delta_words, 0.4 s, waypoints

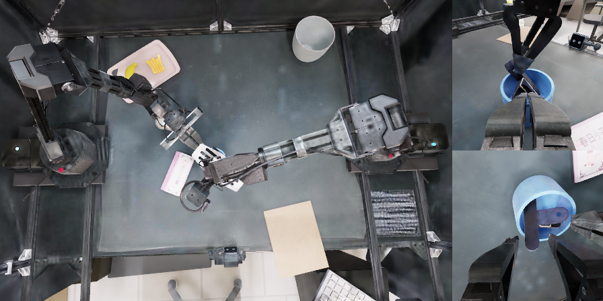R -12 814 125, 0 97 23, -77 -15 62, 33. L -65 830 159, 70 29 -66, -69 0 -73, 0. Camera 897, 0 98 19, 100 0 0

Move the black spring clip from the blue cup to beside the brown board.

R right 4 down 11 away 1 tipright 1 open 1 L down 6 away 1 tipleft 1 open 1
